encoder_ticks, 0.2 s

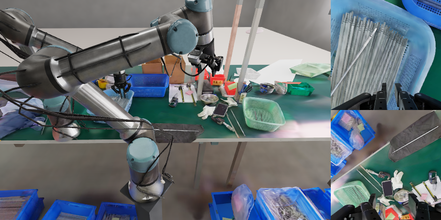R joints 45 -127 111 -95 -70 -41, 375 -364 414, 48 1 -88, 0 100 1, 60. L joints 59 -97 131 -123 -92 96, 385 220 105, -2 -4 -100, 80 -60 1, 18. Camera -325 -636 706, 68 48 -56, 57 -82 0
2557,609,3310,968,1255,1578,60,2722,943,3533,643,997,3141,18

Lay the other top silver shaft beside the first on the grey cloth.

2557,609,3310,968,1255,1578,60,2775,936,3573,610,1013,3376,18
